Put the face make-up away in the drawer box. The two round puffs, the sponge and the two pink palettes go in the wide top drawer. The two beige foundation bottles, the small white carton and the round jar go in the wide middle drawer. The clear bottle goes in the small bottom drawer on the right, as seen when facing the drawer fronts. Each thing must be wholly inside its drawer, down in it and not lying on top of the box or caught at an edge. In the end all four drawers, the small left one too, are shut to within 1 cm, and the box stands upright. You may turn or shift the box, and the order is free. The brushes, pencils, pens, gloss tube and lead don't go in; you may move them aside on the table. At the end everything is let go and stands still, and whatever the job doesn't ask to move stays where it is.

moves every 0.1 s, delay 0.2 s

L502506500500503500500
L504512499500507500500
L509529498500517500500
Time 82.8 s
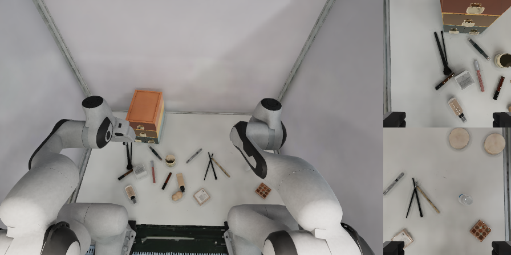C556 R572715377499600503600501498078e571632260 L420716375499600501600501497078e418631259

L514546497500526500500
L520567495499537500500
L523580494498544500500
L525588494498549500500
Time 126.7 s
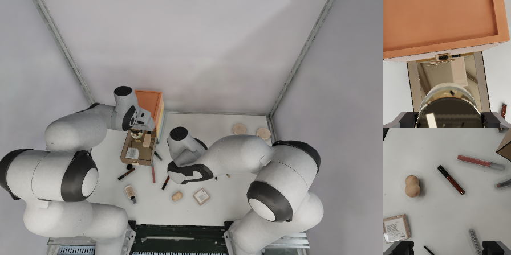C556 R490749364501600502451498587061e559626302 L434735406499600501598501481054e420625303

R413529483498440500500 L495525506499495499500
R412529483498440500500 L500512505
R411529483498440499500 L501502504
R411529483498440499500 L501498504
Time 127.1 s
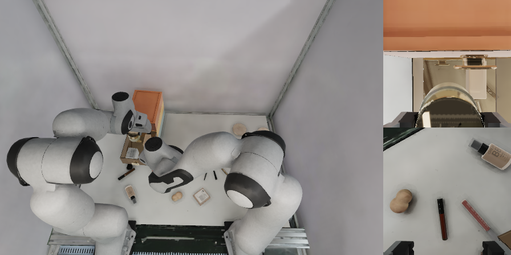C556 R465756356500600502409499542061e544631312 L429746408500600499600500492054e420626312

R414532484498443499500 L501497504
R418534485498445499500 L501497504
R434540490498456498500 L501498504
R447544495498466498500 L501498503
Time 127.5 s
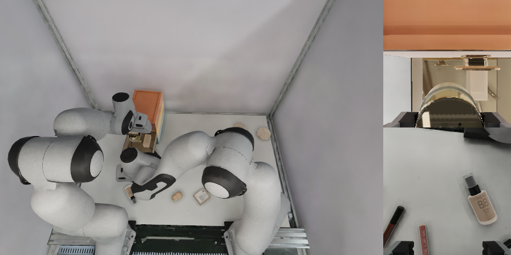C556 R441765348499600502401499483061e530641320 L429747408500600499600500492054e420627313

R466539501498480498500 L501500501
R479531505498489499500
R487515507499494499500
R490503507499496500500
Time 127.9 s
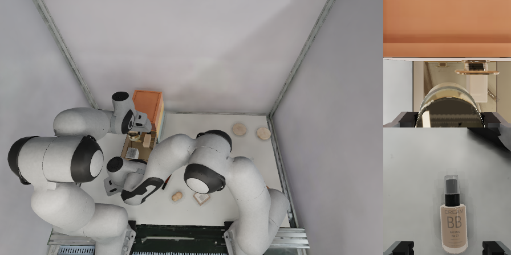C556 R428778344500600501412500452061e518653327 L429746409500600500600500492054e420627313

R492495507
R493492506
R495493505
R495493505
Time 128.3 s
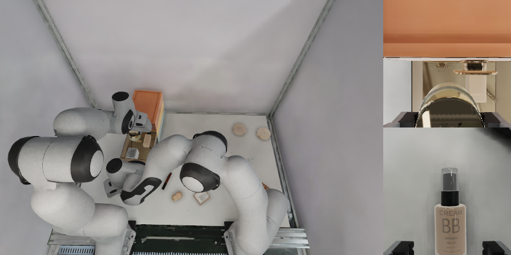C556 R426782345500600500413500450061e515657329 L430746409500600500600500493054e420627313

R497494504
R499496503
R500498501
hold
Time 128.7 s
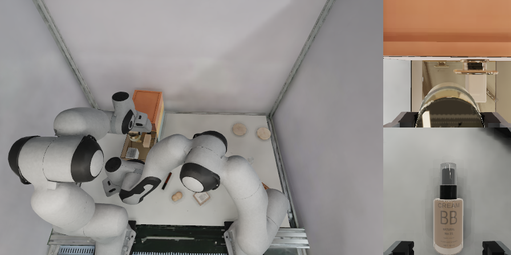C556 R425781346500600501414500448061e516657329 L430746408500600500600500493054e420627313

hold
hold
hold
hold
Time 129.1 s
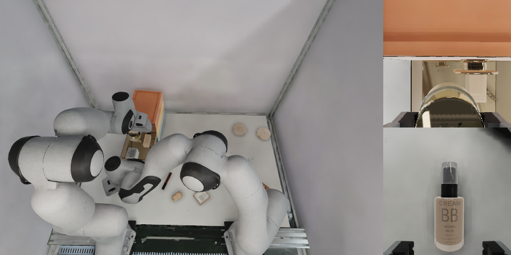C556 R425780346500600500414501448061e516657329 L430746408500600500600500493054e420627313

hold
R501505497 L499504501
R501509496 L498509501
R501514496 L498518501
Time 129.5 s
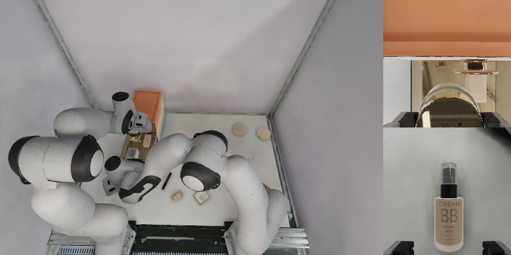C556 R425780346500600500414500448061e516657329 L430746408500600500600500493054e420627314

R500518497 L498526501
R499520498 L498532501
R497521500 L499535500
R496519502502500502500 L499535499
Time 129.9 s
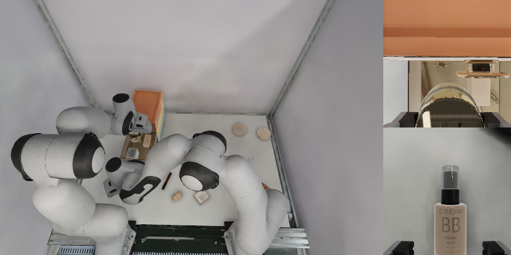C556 R426785345502600498414501448061e515659330 L429752409500600499600500493054e420628317

R495517503503500502500 L499534499
R495512504504500502500 L498529499
R495507504504500502500 L498524499
R495504504504500502500 L498515499
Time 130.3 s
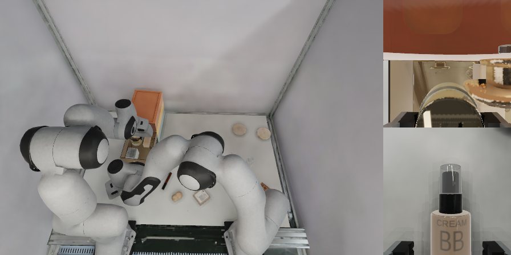C556 R427789344502600496414500449061e513662331 L429761409501600499600499493054e420631324

R495502503504500502500 L498508500
R495501503504500502500 L498502500
R495502503504500502500 L498500500
R496502502504500501500 L498500500
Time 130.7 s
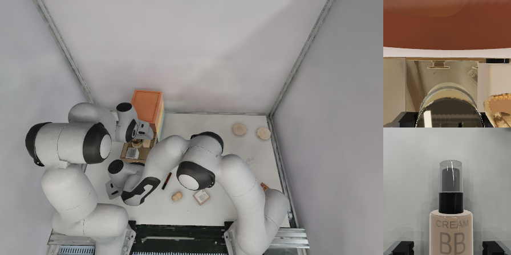C556 R426790345501600497414500448061e513663331 L430765409501600498600499493054e420632328

R498502501 L498500500
L498500500
L498500499
L498500498
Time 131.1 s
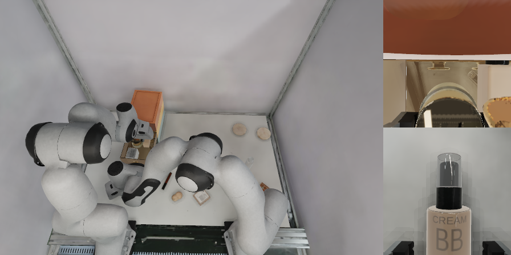C556 R425790345500600500415501448061e512663330 L430765409501600499600499493054e420632328

L498500498
L499500498
hold
hold
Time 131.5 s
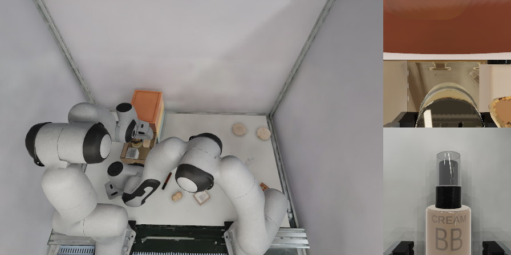C556 R425791345500600501414501448061e512663330 L429765409500600500600500492054e420632328

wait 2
R500499499499500500495 L501499500500500500514
R500499499499500500495 L501498500500500500509
R500499499499500500493
R500499499499500500493
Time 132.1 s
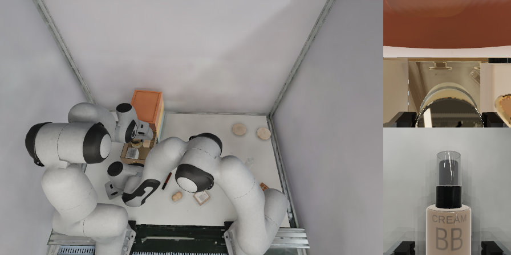C556 R425791345500600501414501448055e512663330 L429765409500600500600500492062e420632328

R500499499499500500493 L500493499
R500499499499500500493 L500486499
R500499500499500500493 L500466498
R500499500499500500493 L500448496
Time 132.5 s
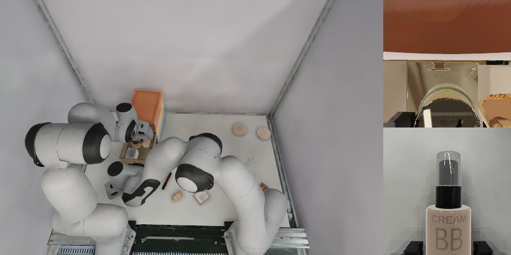C556 R425790345500600501414501448042e512663330 L429765409500600500600500492061e420632327

R500499500499500500493 L494430484499498500500
R501499500500500500495 L489419472499496500500
R501499500500500500495 L483414459499495500500
R501500500500500500506 L479413449498494499500
